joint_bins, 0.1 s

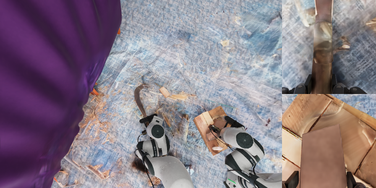R joints -4 -29 16 -171 -5 148 74, 335 -234 152, 11 -16 -98, -87 -50 -2, 80. L joints -19 24 5 -132 -1 162 -10, 537 140 28, 11 0 -99, -7 -100 -1, 35. Camera 495 240 1258, 24 -12 -96, -43 -90 0

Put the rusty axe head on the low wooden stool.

127 128 129 128 128 128 127 255 129 130 127 129 126 128 130 1
